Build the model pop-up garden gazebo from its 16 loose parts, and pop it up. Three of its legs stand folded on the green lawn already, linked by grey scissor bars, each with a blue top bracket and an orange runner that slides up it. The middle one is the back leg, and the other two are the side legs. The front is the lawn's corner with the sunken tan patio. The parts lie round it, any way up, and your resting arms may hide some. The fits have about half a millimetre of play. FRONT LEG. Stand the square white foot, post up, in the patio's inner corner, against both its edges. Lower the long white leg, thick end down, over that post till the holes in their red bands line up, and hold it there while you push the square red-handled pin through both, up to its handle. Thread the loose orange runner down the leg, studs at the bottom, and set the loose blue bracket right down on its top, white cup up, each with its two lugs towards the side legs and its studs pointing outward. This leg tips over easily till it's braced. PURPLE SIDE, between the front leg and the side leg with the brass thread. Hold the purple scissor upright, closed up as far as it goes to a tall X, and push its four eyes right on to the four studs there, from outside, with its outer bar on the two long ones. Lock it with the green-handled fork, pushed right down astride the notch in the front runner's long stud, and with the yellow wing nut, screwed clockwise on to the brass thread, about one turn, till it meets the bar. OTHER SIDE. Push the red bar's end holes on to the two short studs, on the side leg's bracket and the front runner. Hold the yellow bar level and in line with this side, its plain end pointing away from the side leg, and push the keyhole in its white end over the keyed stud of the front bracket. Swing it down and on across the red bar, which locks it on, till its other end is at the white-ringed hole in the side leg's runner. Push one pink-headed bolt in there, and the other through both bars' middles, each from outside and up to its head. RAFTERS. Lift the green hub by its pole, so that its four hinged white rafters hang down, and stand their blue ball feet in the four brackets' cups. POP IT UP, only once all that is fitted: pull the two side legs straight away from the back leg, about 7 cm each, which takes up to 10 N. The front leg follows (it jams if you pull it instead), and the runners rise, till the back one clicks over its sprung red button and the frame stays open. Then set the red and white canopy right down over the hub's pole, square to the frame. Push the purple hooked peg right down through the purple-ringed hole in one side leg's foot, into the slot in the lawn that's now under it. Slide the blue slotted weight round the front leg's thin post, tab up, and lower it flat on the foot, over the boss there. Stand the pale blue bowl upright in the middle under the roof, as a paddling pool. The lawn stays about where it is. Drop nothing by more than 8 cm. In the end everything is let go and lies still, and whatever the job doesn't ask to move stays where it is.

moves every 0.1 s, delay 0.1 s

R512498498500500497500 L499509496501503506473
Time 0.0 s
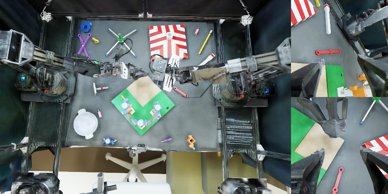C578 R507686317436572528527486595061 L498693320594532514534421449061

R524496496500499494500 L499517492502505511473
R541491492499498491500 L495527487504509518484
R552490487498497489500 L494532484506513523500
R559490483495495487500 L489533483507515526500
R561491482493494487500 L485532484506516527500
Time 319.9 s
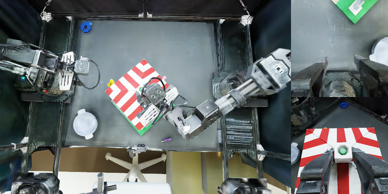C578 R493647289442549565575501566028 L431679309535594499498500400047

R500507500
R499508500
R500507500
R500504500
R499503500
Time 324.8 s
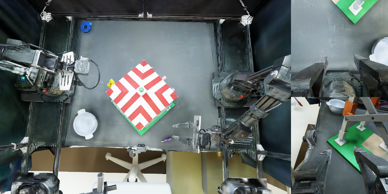C578 R529695249405530503498484599038 L431679309535594499498500400047

R526564483492479482500
R520551491495486484500
R515541498497492486500
R508525503499497492500
R504514506500499496500
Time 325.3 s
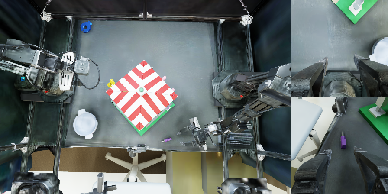C578 R538716241416548473470500595038 L431679309535594499498500400047

R501507507
R500506508
R499505508501503500500
R498505508501503499500
R499504506
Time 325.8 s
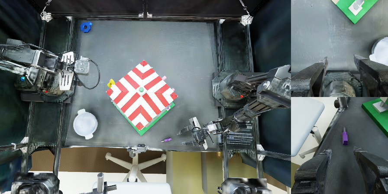C578 R539718241418549472468501595038 L431679309535594499498500400047

R499502504
R500502503
hold
hold
hold
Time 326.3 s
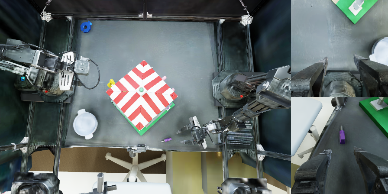C578 R539719242418550473470500595038 L431679309535594499498500400047

hold
R494504499
R489507497
R480512494500500501500
R474514490
R475513488
R478510490
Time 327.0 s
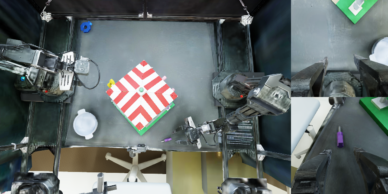C578 R533725242418551475470499595038 L431679309535594499498500400047

R482507489
R484506490
R489502492
R494500494
R497500496
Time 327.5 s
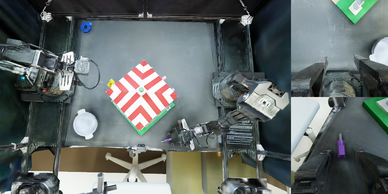C578 R527728239417550474470500595038 L431679309535594499498500400047

R498500497
R499500497
R499500498
R499500497
R499500498
hold
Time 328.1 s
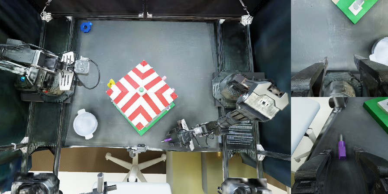C578 R526728239417550474470500595038 L431679309535594499498500400047

hold
hold
R500499499500500500462
R500500499500500500462
R500500500500500500476
R500500500500500501488
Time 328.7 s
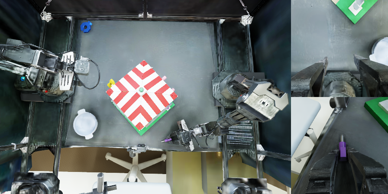C578 R526728238417550473470500595012 L431679308535594499498500400047

R500500500500500501488
R500499500500500500488
hold
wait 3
R501492500
R500485501
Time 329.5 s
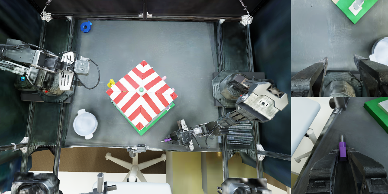C578 R526728239417550474470500595012 L431679308535594499498500400047

R505471504504493498490
R509461507506486496490
R514465514510480495490
R518476518513476495490
R521484519516473496490
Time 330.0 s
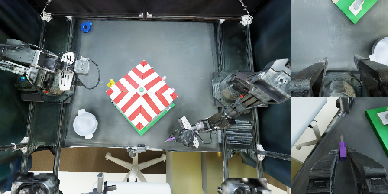C578 R530719241426558465452492588012 L431679308535594499498500400047

R522488520518472498490
R519489520519473499490
R515490521520474500490
R508492522522475501490
R502493524523476502490
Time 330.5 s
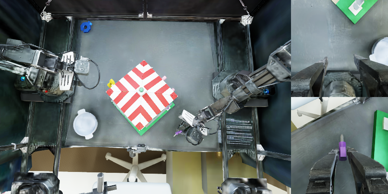C578 R539715250446573458421473555012 L431679308535594499498500400047

R494491522524477502490
R488490521524479502490
R486490522525480502490
R485490522525480502490
R485490520525480501490
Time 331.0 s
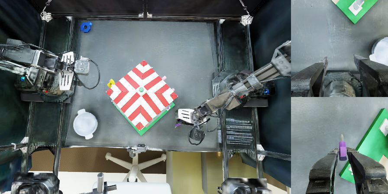C578 R538714260459587472409460511012 L431679308535594499498500400047

R485492521526480500490
R487494520526481498490
R487494520527482498490
R487494519527482498490
R488493518527482498490
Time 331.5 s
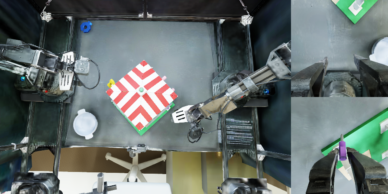C578 R533712270466594498411468468012 L431679308535594499498500400047

R488493516528482497490
R489494515529483496490
R489499512526485497490
R490506511523487497490
R492510505514491499490
